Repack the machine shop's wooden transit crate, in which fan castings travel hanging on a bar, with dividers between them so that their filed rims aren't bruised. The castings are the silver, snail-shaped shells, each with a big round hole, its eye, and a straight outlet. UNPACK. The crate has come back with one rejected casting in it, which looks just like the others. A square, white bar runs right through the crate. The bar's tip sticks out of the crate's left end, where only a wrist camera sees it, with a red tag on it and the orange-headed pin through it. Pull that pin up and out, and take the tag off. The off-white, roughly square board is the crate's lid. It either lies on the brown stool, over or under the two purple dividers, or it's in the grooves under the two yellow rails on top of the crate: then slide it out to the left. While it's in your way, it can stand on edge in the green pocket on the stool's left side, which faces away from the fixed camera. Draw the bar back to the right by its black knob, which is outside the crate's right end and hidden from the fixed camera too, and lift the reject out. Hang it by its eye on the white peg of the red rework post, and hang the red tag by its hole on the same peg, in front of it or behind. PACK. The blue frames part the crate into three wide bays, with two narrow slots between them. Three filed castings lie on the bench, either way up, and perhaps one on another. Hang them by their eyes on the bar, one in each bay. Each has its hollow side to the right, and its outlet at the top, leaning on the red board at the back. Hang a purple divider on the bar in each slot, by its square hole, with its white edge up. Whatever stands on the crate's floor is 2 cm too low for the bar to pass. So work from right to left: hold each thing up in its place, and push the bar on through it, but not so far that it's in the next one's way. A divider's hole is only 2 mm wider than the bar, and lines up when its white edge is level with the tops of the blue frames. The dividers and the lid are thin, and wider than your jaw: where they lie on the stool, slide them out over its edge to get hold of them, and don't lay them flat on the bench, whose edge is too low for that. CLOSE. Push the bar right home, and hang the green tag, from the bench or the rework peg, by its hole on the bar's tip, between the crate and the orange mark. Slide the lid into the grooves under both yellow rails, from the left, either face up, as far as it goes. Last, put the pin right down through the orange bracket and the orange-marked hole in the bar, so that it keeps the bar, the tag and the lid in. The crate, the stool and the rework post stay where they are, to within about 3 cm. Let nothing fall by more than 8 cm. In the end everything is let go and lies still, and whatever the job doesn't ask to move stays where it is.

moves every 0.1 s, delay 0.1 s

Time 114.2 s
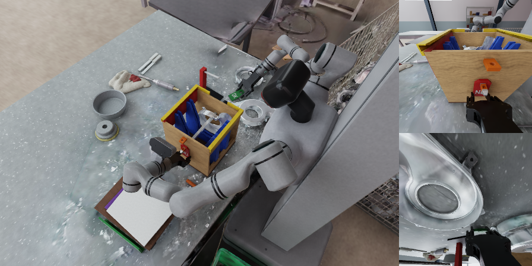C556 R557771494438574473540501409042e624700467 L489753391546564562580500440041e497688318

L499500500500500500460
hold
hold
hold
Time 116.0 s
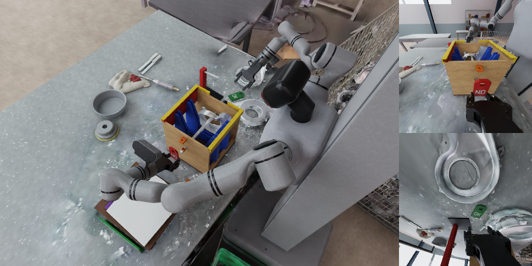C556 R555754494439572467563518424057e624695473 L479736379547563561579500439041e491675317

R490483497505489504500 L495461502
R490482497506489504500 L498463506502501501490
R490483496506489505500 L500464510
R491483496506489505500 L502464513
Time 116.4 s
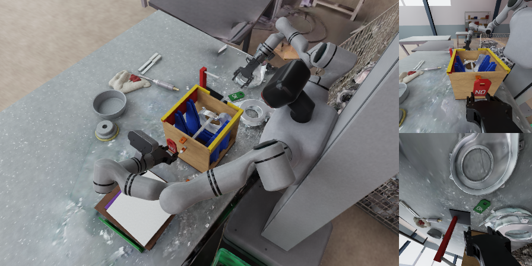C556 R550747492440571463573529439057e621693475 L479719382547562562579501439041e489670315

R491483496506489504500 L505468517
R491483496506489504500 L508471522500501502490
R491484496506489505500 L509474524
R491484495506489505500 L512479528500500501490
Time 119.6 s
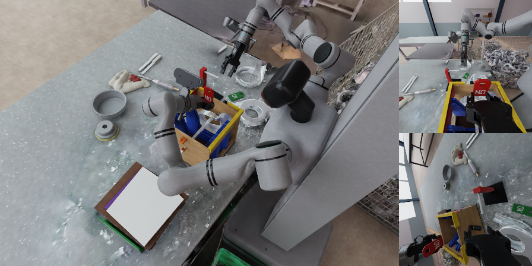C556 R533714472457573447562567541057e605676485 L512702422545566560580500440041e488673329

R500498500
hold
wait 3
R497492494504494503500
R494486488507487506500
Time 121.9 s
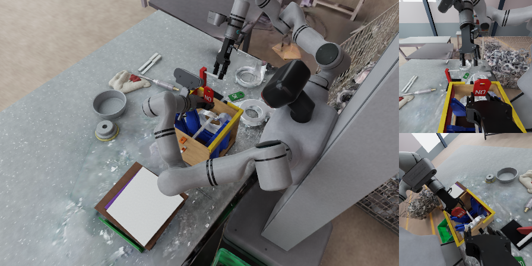C556 R521691445470582451465538585057e585656484 L512702422545566560580500440041e488673329

R494489481508484508500
R494489480509484509500
R494489480509484508500
R494489480508484508500e490485494
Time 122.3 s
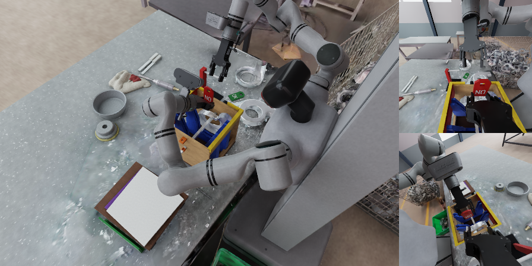C556 R518686437472585455440521577057e580652481 L512702422545566560580500440041e488673329

R494490482507486508500e493486495
R495490485506489507500
R496492488505491506500
R497496493503495503500
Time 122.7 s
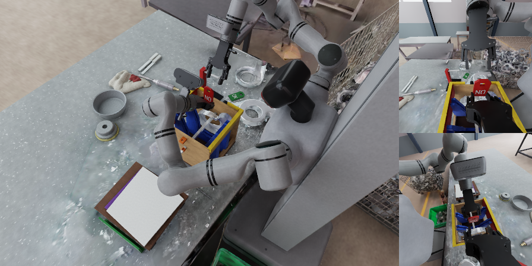C556 R517683432471586457428510569057e577648479 L512702422545566560580500440041e488673329

R497497494502496502500
R498497493503495503500
R498497493503495503500
R498497494502495503500
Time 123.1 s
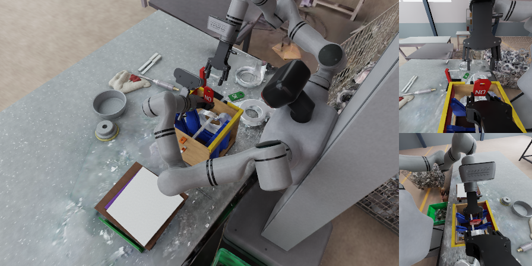C556 R516682429471586459423504564057e575646478 L512702422545566560580500440041e488673329

R497497494502495503500
R497496493502495503500
R498497494502496502500e499493498
R499499497e501494500
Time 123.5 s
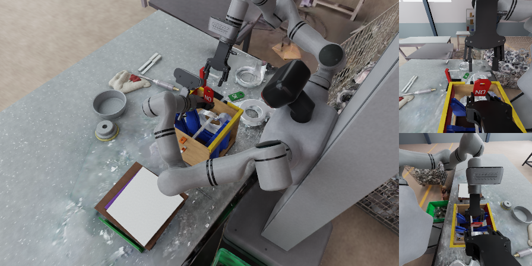C556 R516681427471587459419500559057e574645477 L512702422545566560580500440041e488673329

hold
hold
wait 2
R497508497
R495515494499500501500
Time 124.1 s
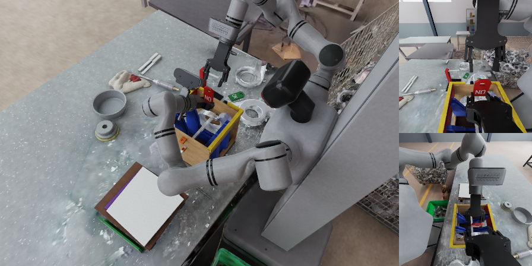C556 R515681426470586460419499559057e575645477 L512702422545566560580500440041e488673329

R496516495
R496513496499499500500
R496511495
R497511495
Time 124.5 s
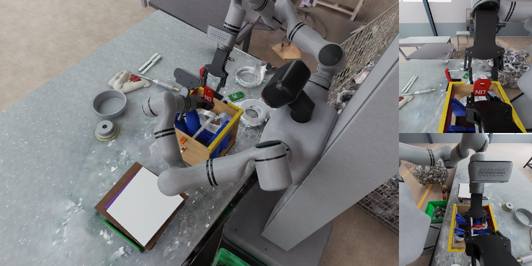C556 R513686424470586458419500558057e574649477 L512702422545566560580500440041e488673329

R498508497
R498507498
R498507497
R498508496
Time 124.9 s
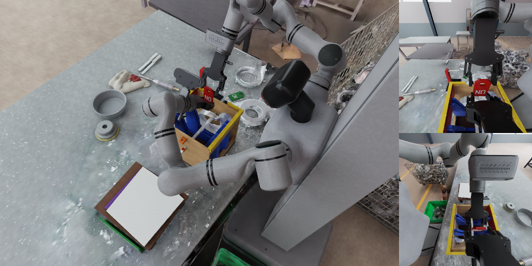C556 R512689423470586458418500558057e574651477 L512702422545566560580500440041e488673329

R498508496
R499505498
R500502499
hold
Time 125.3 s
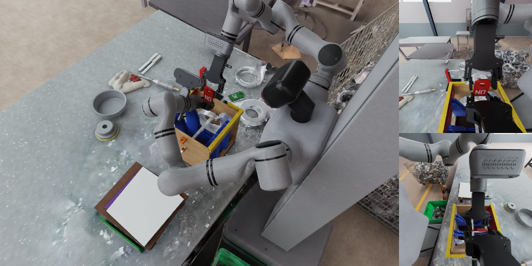C556 R512691422470586458418500558057e573652477 L512702422545566560580500440041e488673329

hold
hold
R500501500499500501460
R500501500499500501460
R500501501500500500460
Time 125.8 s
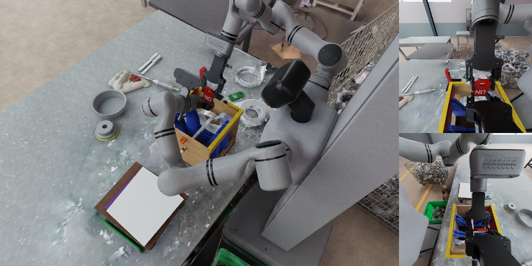C556 R512691422469585458419499558042e574652477 L512702422545566560580500440041e488673329

R500500500500500499460
R500500500500500499460
R500500500500500500460
hold
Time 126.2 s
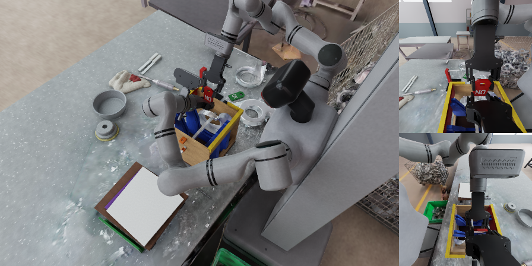C556 R512691422470585458418500558042e574652477 L512702422545566560580500440041e488673329

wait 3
L499500500501500500514
L499500500501500500511
L500500500500500499509
hold
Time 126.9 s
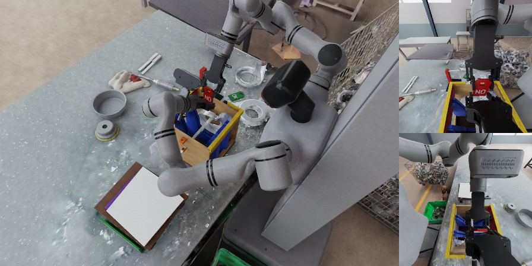C556 R512691422469585458418499558042e574652477 L512702422545565561580500440051e488673328

hold
hold
hold
L492491490499499500500
L484482481499498500500
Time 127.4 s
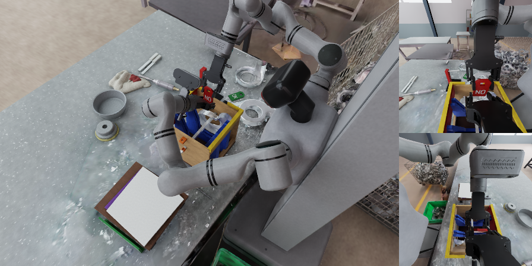C556 R512691422469585458418499558042e574652477 L511701421546565560580499440051e488672327

L481481481499497501500
R502501512501508498490 L477495484495491500500
R503501525502517497490 L472505486492485500500
R503502533503520497490 L469510485490483501500
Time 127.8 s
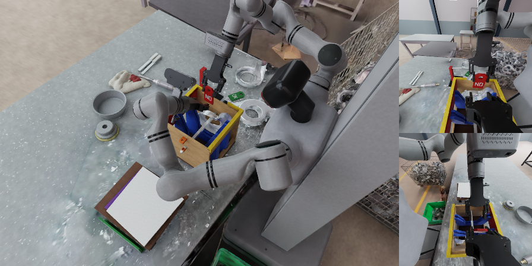C556 R513691426467587462426501567042e576652478 L502697414539569561587495450051e487668323

R503502533503520497490 L470510486490483501500
R504504532503520497490 L470510485491483500500
R505505531503519497490 L471510484491483500500
R505507530503519497490 L471511482491482500500
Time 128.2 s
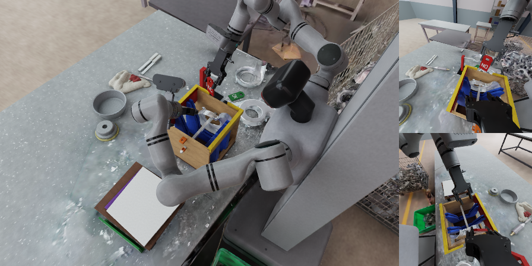C556 R514693439463589475448502585042e581650482 L491701409525577559596489474051e487664318

R505507530503520498490 L472510481491482501500
R507509529503520498490 L473511479491482501500
R507511528503520497490 L474511479491483500500e501497493
R507513527503519497490 L474513478492483500500e502499494
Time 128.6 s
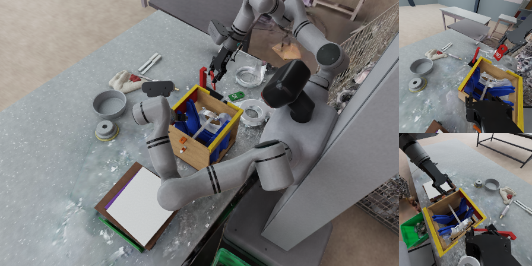C556 R517696450461591489475501597042e586650484 L480706401510584553599487500051e488661314

R507514525502519498490 L475514477492482500500
R509517524502520499490 L476515475492482500500
R509518523502520499490 L476515475492482500500
R509520521501519499490 L477516474492482500500
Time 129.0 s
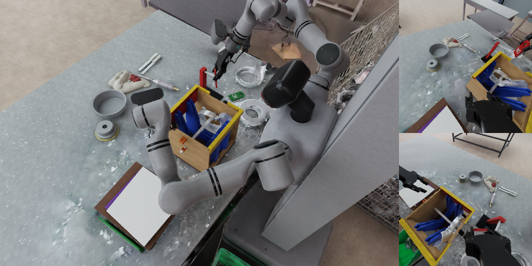C556 R521704460462593503507499600042e589652486 L470712390498590543594488530051e489660311

R509521520501519499490 L478517474492482501500
R510524517501519499490 L479518472492482501500
R511525515501519500490 L480517471493483501500
R507516509500511500490 L487510482496490501500
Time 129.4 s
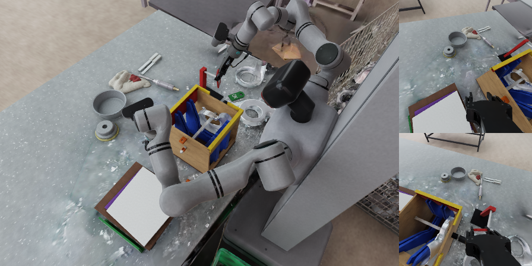C556 R525712467465593513532499595042e591655486 L463718381489594533585492552051e489659308

R507516509500511500490e502515500 L489510481496489500500
R509521511500516501490e502519499 L487513476494485500500
R509519507500511500490 L489511479495490501500e501505498
R507516506500509500490 L491509483496492501500e502506498
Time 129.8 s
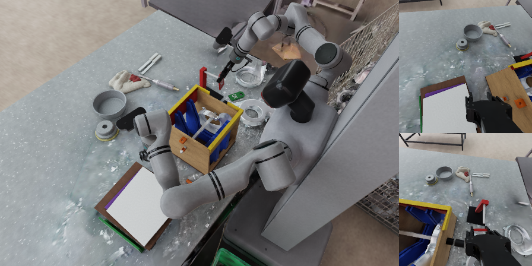C556 R528719470468593519548499588042e592661486 L458722373484595525576496564051e490660307

R506516507499510501490 L493510483496490500500
R507516506499509500490 L493510482496491500500
R505513504500508500490 L493508486497493500500
R502508502500504500490 L496505491498495500500
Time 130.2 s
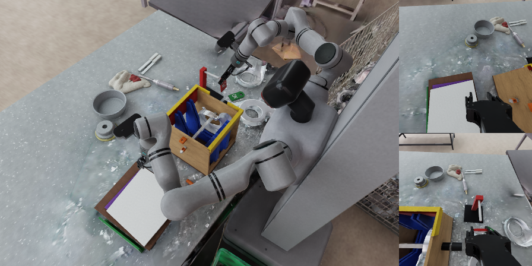C556 R530725473470593522559500580042e594664486 L456726368481596518568499573051e490661306

R499505503500502500490 L498502496
R496504506500502501490
R495504505500502501490
R496504505500502500490
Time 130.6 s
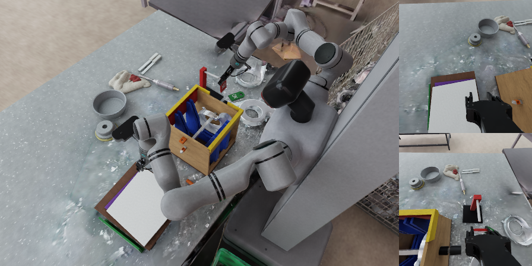C556 R530727475470593523562500579042e594666486 L455726367481597518567500574051e490661306

R496504504500502500490
R495504504
R495503504500502501490
R497502503
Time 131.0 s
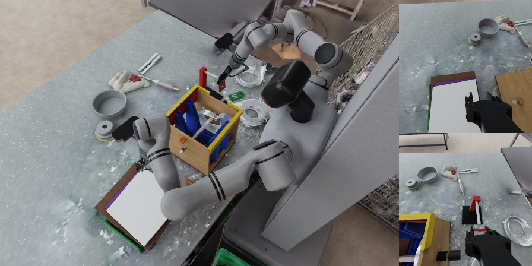C556 R529728476471593524564500577042e593667486 L455726367481597517567500574051e490661306

hold
hold
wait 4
R497500502499499500490
R495500504499498500490
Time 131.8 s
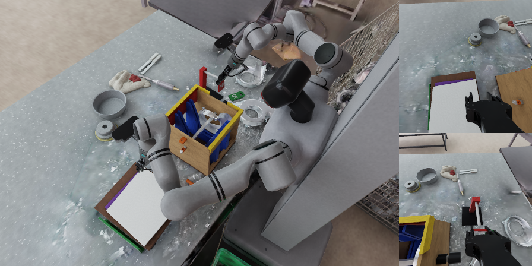C556 R528729477471593524563501577042e593667486 L455726367481597517567500574051e490661306

R493500505
R493500506
R492500506
R491501506
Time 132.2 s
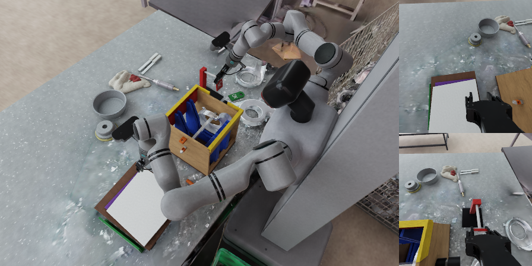C556 R525729480470593523563501578042e593667485 L455726367481597517567500574051e490661306

R488502509
R484502512
R484502512
R486501509
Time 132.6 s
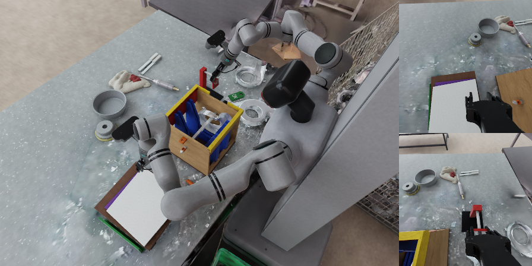C556 R520730484470593523563501578042e591667485 L455726367481597517567500574051e490661306

R488501507
R492500504
R494500503
R494500504
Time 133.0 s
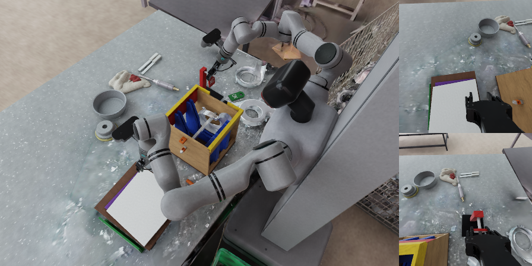C556 R517731486470593523563501578042e589666484 L455726367481597517567500574051e490661306

R493500504
R493500504
R494500504
R494500504
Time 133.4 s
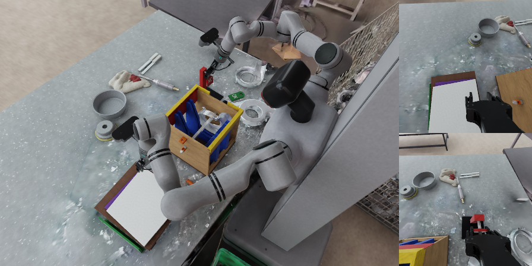C556 R514731488470593523563501578042e588666484 L455726367481597517567500574051e490661306

R496500502
R498499500
hold
hold
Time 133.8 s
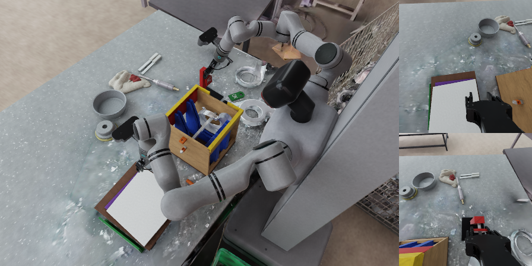C556 R514731489470593523563501578042e587666483 L455726367481597517567500574051e490661306

R499499499500499500514
R499499499500499500514
R499500500500500500513
hold
hold
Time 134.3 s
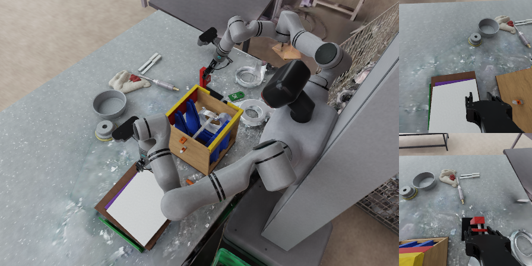C556 R513731489470593523563501578055e587665484 L455726367481597517567500574051e490661306

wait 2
R505485496
R509470492500498500500
R508465493502490499500
R507470495503484498500
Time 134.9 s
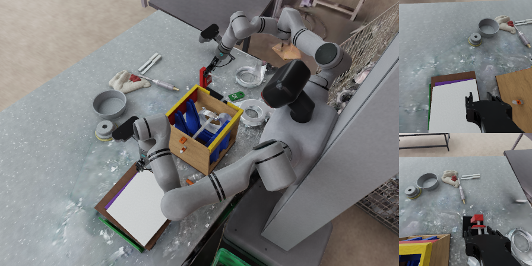C556 R516723486470593521557500582055e588662485 L455726367481597517567500574051e490661306

R505478495503482498500
R503484494502481498500
R503491490502481498500
R502495488501481498500
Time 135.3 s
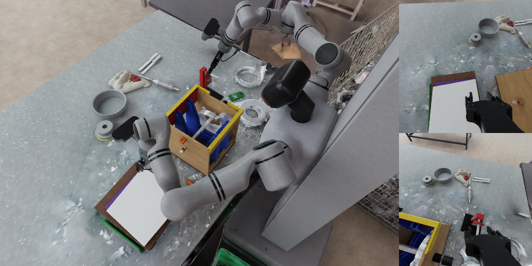C556 R517716482467593515528495596055e590657486 L455726367481597517567500574051e490661306

R503501485501481498500
R503505484501482498500
R504508481500481497500
R504510480500481497500
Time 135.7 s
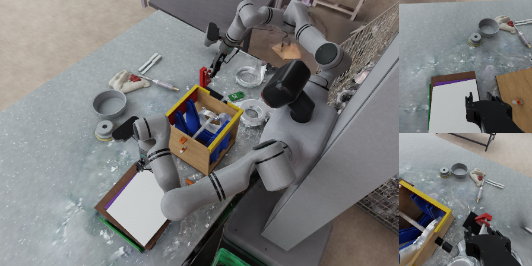C556 R518717476467594508504493600055e591658486 L455726367481597517567500574051e490661306

R505511479499481497500
R506511478499480498500e500511499
R508510479499481498500e501511499
R510509480499481497500
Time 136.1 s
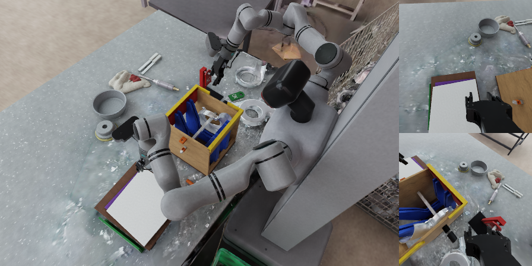C556 R520721468469595499475493597055e592660486 L455726367481597517567500574051e490661306

R511508481498481497500
R513507482498481497500
R514508483499481497500
R515509483499481497500
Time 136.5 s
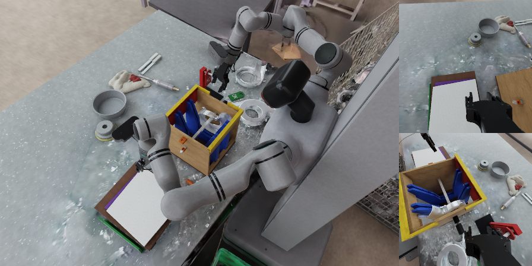C556 R524724461474596489448495585055e592662486 L455726367481597517567500574051e490661306

R515511483499482497500
R513510486499485498500
R511509488499488498500
R509508491499491498500
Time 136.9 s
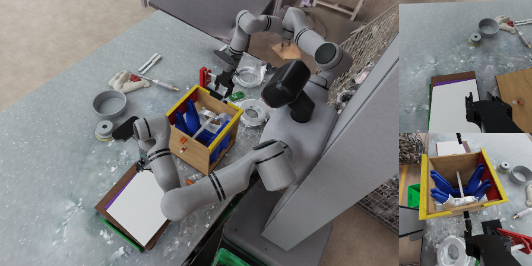C556 R529728455480597483430498571055e592664486 L455726367481597517567500574051e490661306

R508506493499492499500
R507505494499494499500
R506505494499495499500
R505505494499494499500
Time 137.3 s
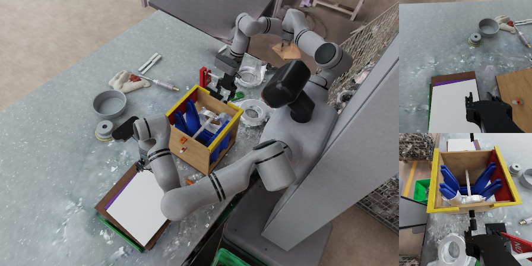C556 R531730452483597481424499564055e593666485 L455726367481597517567500574051e490661306

R506505495500494499500
R505504495500496499500
R504503497
R502501499
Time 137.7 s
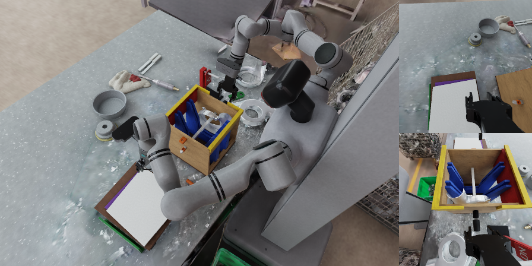C556 R532731451484597480420500560055e592666485 L455726367481597517567500574051e490661306

hold
hold
L488507496501498501493
L475515492502496502493
L478514491501496501495
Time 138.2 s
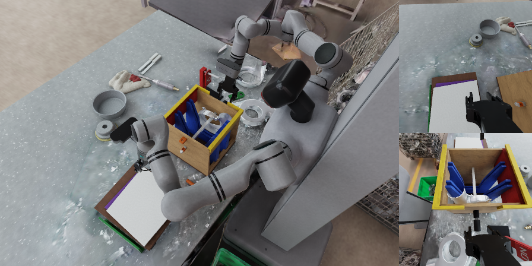C556 R532731451485597480420500560055e592667485 L450729365479596518565500576046e491662306

L479514492501496501500
L473516492502496502500
L478514491501496502500
L478514492501496502500
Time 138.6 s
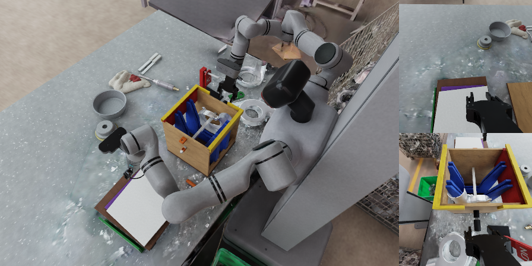C556 R533731451485597479420500560055e592667485 L441735361476595518560500580045e491665306

L473516493501496502500
L478514492501496501500
L478512495502496501500
L473515494502496502500
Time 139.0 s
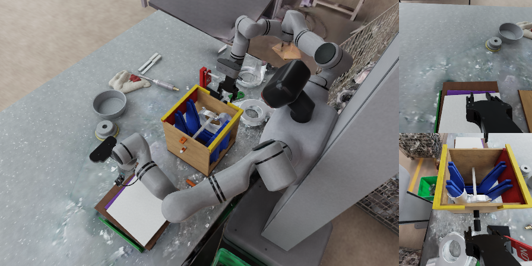C556 R533731451485597479420500560055e592667485 L431741358473595518555500583045e491668307

L478512495501497502500
L491513500
L497516502
L502516500
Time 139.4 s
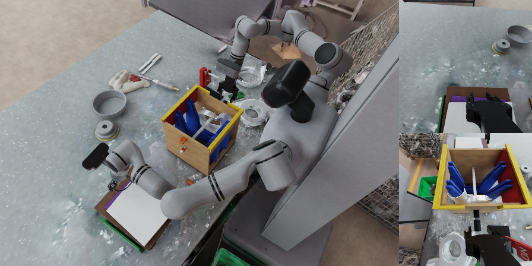C556 R533731451485597479420500560055e592667485 L425746357471594519553500585045e491671310

L503513498
L503509498
L504507498
L505504497
